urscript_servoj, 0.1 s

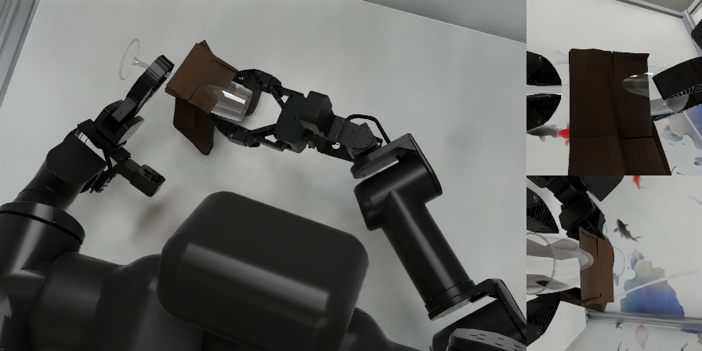R joints -14 -19 47 -84 -13 -5 40, 356 146 208, 12 97 -20, 99 -12 0, 71. L joints 9 32 -20 -66 -77 -8 75, 378 259 227, 78 -44 45, 47 -6 -88, 8. Camera 59 -5 1301, 17 5 -98, 27 -96 0
servoj([-0.2412, -0.3371, 0.8130, -1.4663, -0.2240, -0.0788, 0.6990]) # right
rq_move(82) # right
servoj([0.1490, 0.5539, -0.3484, -1.1483, -1.3511, -0.1399, 1.3057]) # left
rq_move(235) # left

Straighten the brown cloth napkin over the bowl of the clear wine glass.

rq_move(96) # right
rq_move(255) # left
